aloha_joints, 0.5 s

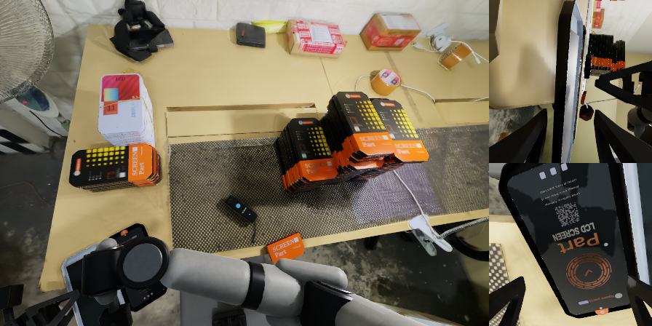R joints -6 -7 -67 -90 -81 -26 -99, 239 226 44, 0 0 -100, -9 100 0, 86. L joints 29 90 -23 -86 103 22 -80, 183 353 8, 57 -80 -17, 11 -13 99, 41. Camera 264 40 583, 34 -17 -93, -12 -98 14
[0.511, 1.568, -0.408, -1.494, 1.806, 0.381, -1.400, 0.45, -0.111, -0.130, -1.171, -1.570, -1.407, -0.449, -1.723, 0.96]

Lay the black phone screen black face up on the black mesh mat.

[0.511, 1.568, -0.407, -1.494, 1.806, 0.383, -1.400, 0.47, -0.278, -0.182, -1.265, -1.435, -1.270, -0.637, -1.621, 0.97]
